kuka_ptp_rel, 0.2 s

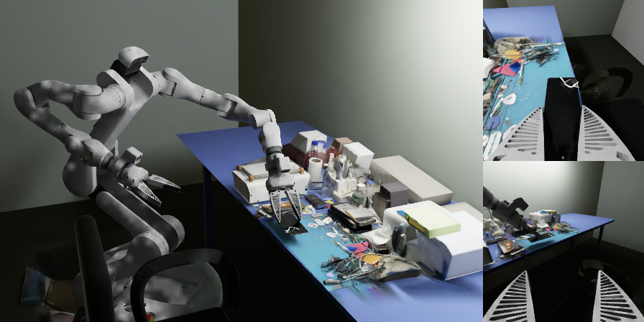R joints -148 7 8 -166 6 1 7, 281 -268 134, 93 -3 -37, -3 -100 0, 119. L joints -17 18 68 -72 -57 51 -10, 683 -139 57, 41 -57 -72, -82 -57 -1, 66. Camera 1066 -1665 841, -32 88 -34, 94 34 0

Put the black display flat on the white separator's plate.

R: GRIP(119.0)
L: PTP_REL {A1 6.00, A2 3.80, A3 -7.88, A4 -10.69, A5 -7.60, A6 6.09, A7 15.69}
L: GRIP(61.2)
